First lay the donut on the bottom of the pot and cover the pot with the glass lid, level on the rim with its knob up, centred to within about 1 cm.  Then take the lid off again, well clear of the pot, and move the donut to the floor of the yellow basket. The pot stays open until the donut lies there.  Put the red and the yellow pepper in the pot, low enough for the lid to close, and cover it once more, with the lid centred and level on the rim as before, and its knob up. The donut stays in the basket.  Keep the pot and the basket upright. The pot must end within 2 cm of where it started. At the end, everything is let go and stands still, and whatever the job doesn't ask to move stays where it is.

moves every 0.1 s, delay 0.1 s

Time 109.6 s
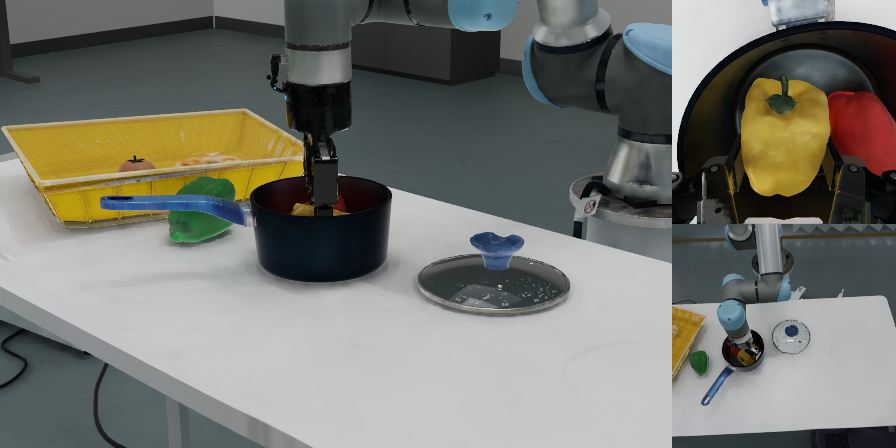C519 R491608559500600500511500401058

R500504500
R500504500
R500504500
R500503500
hold
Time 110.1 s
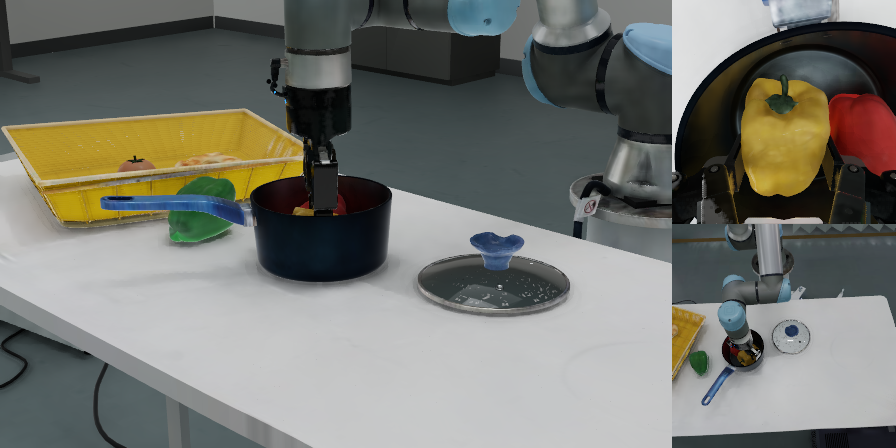C519 R491609559499600500511500401058

hold
hold
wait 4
R500500500500500500514
R500500500500500500506
R500500500500500500506
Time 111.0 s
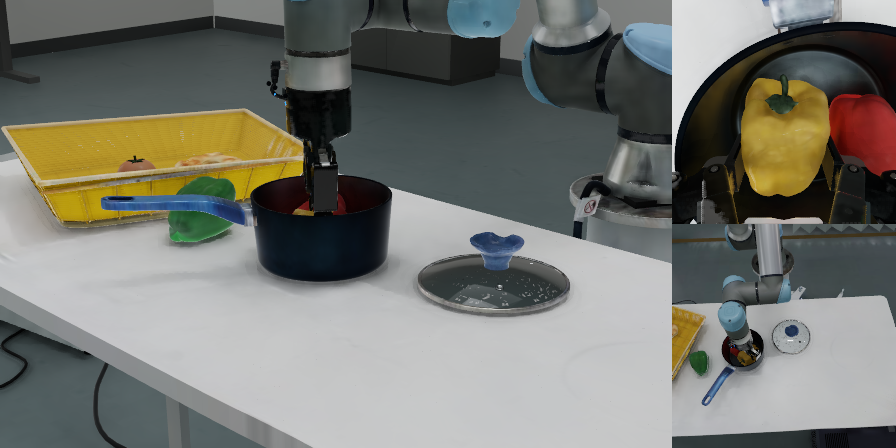C519 R491610559500600500511500401061

hold
hold
hold
hold
R500484500
R500448500
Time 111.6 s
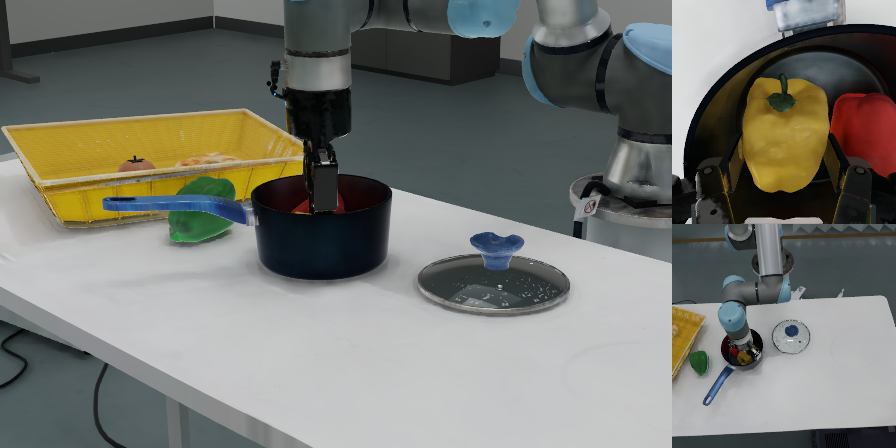C519 R491609559500600500511500401064

R502415502
R504418504
R503456504
R501487501
hold
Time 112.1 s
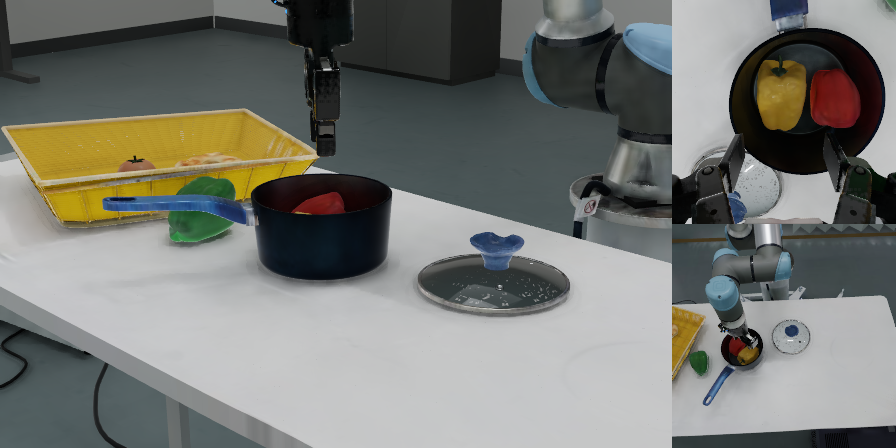C519 R492584560500600500511500401064

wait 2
R514506491500494500500
R550520472500481500500
R594538456500465500500
R622547455500456500500
R618545470500457500500
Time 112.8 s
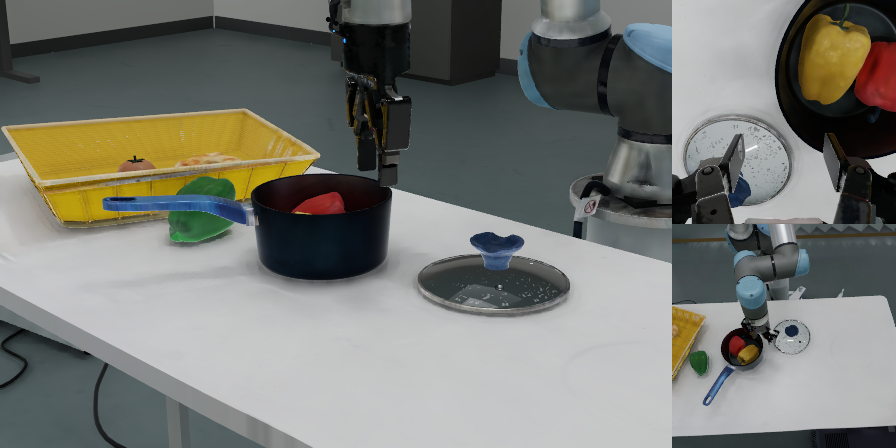C519 R513593549500600500538500408064

R585531485500469500500
R541514496500485500500
R510502499500496500500
hold
hold
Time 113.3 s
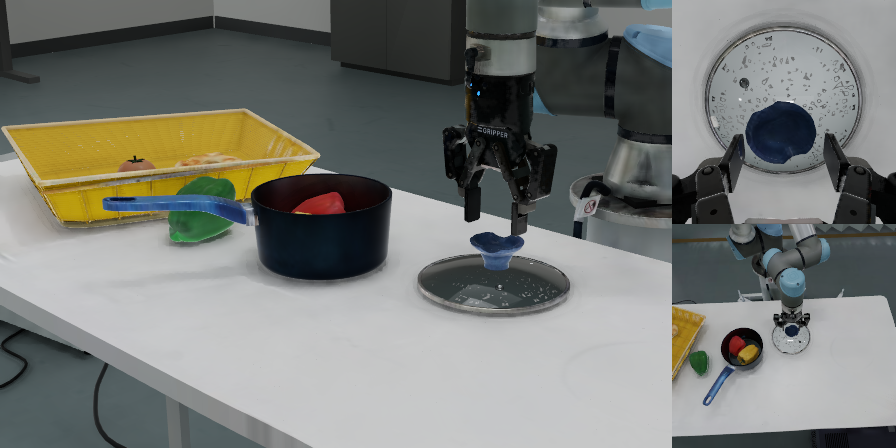C519 R540603543500600500567500426064

hold
R500503501500500500522
R500506500500500500522
R500509501500500500520
R500509501500500500508
R500509501
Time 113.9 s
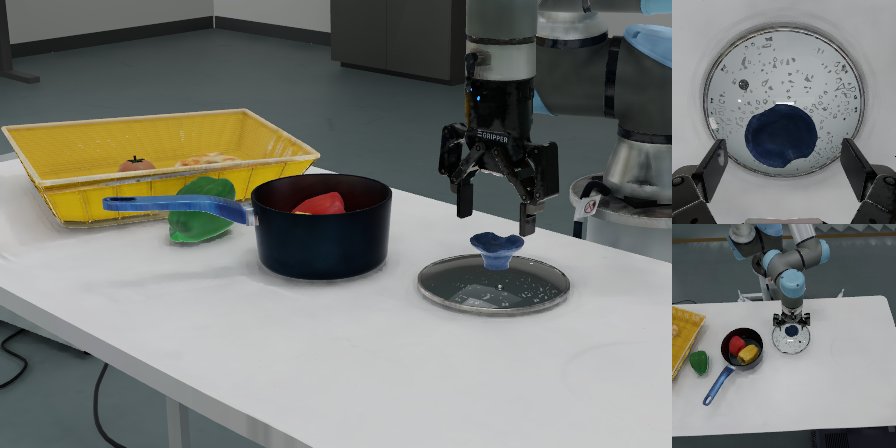C519 R540605543500600500567500426087

R500508500
R500508501
R500507501
R500506501
R500505501
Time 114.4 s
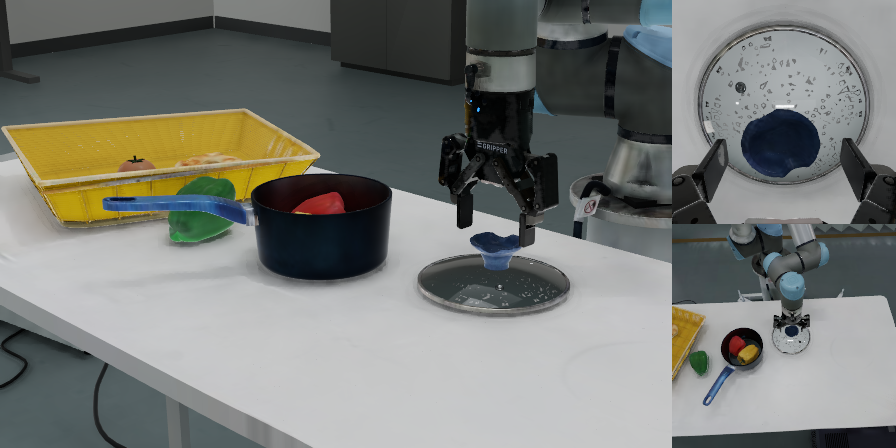C519 R540608543500600500567500426086

R500505501
R500505501
R500505501
R500504501
R500504501
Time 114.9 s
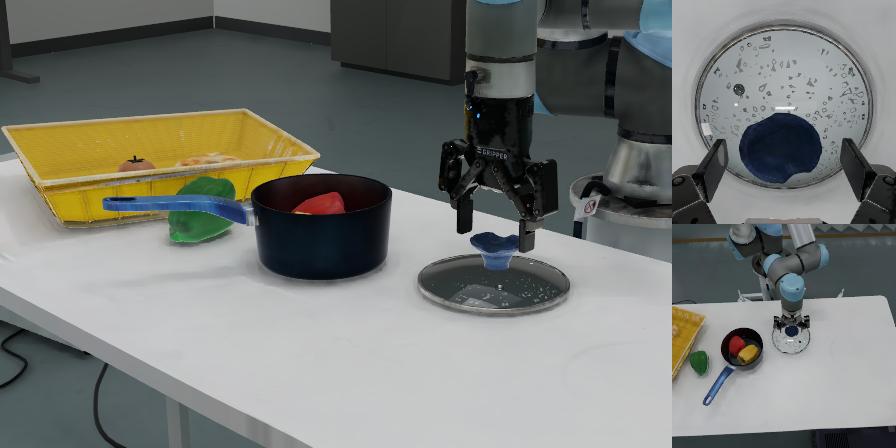C519 R540609543500600500567500426086

R500504501
R500504501
R500504501
R500504501
R500504501
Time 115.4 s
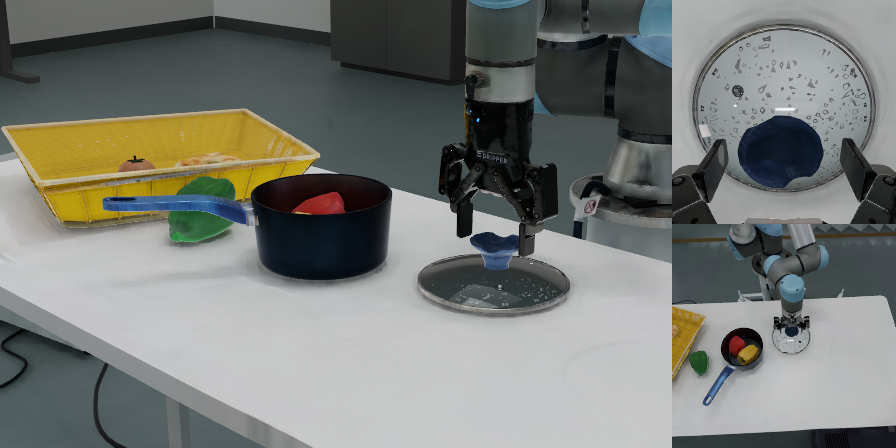C519 R540610543500600500567500426086

R500504501
R500504501
R500504501
R500503501
hold
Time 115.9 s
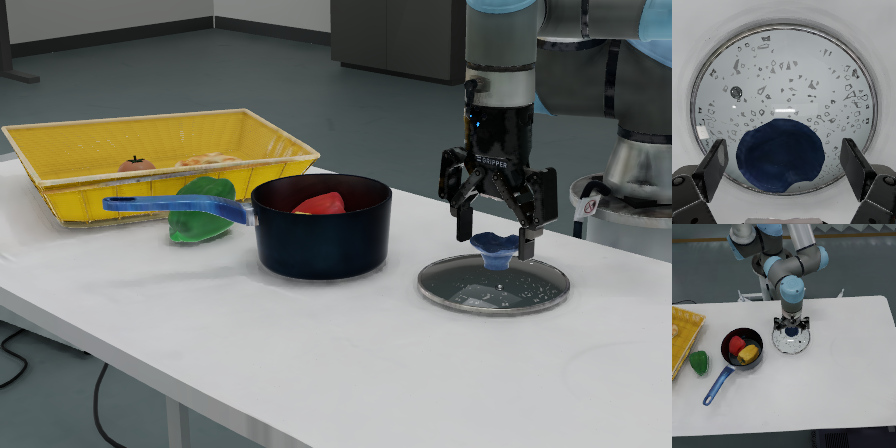C519 R540611543500600500567500426086

hold
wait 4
R500500500500500500460
R500499500500500500460
R500499500500500500460
R500499500500500500460
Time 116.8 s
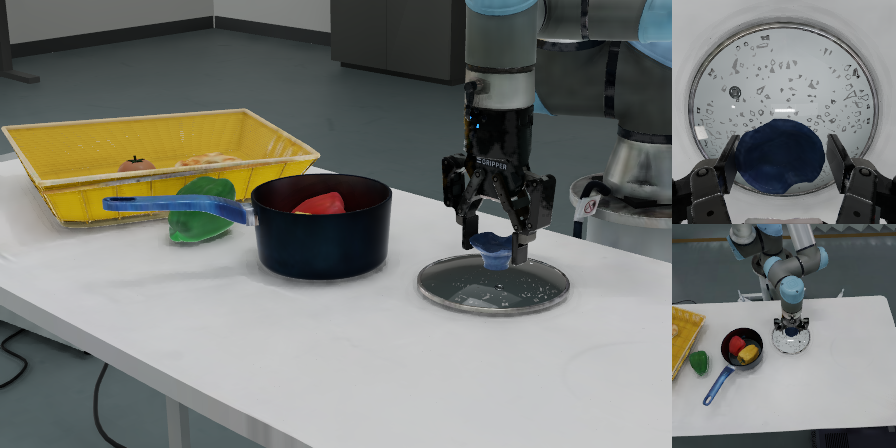C519 R540612543500600500567500426066

R500499500500500500460
R500499500500500500460
R500499500500500500460
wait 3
R500491498
R499471496
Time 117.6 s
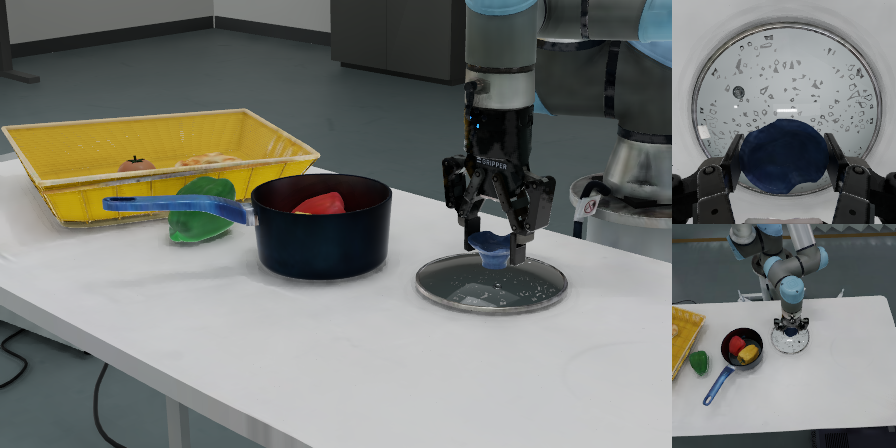C519 R540612543500600500567500426063

R498446495
R499429498
R501430502
R502449504
R501476502
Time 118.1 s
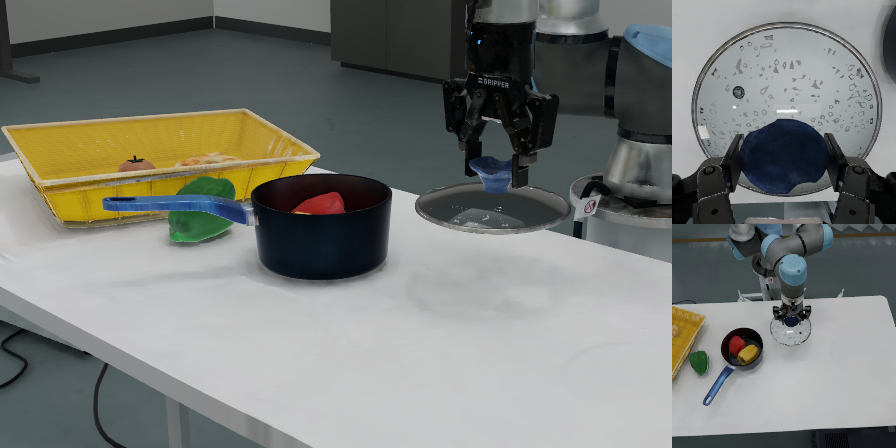C519 R540587543500600500567500426063

R500494500
hold
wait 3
R489500502
R461500510
R425501524
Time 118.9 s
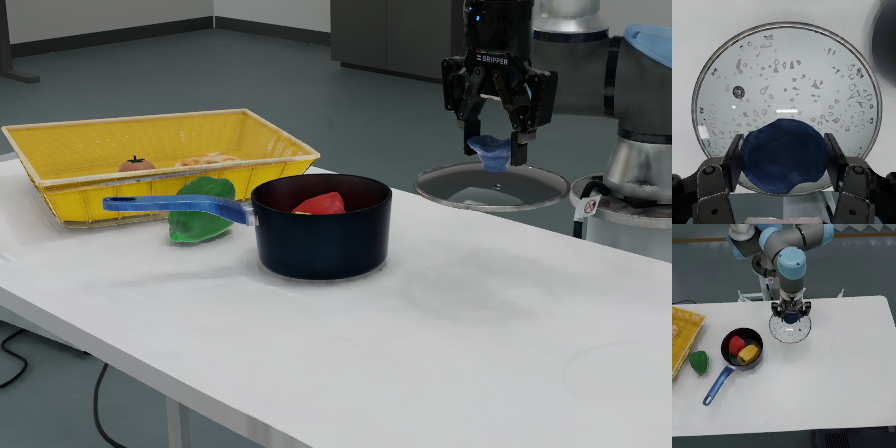C519 R537583543500600500568500426063

R398504541
R391506554
R404506557
R436505544
R471503522
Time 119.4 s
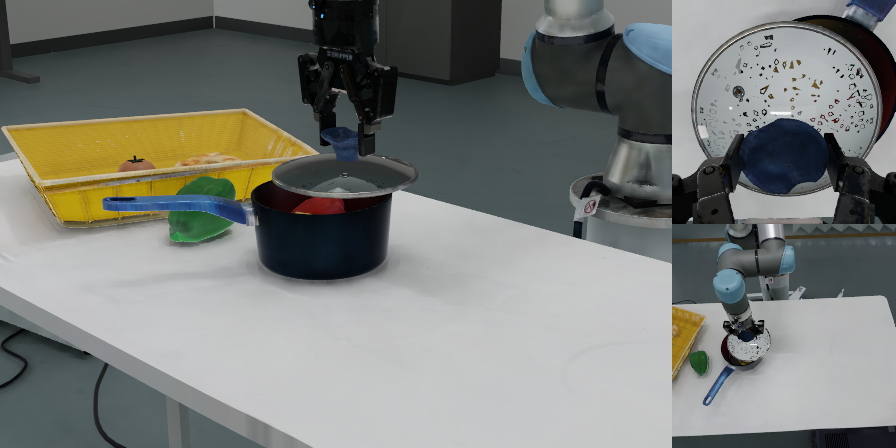C519 R496585564500600500567500426063

R494501506
R500500500
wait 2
R500503499
R500505499
R500506499
R501506500
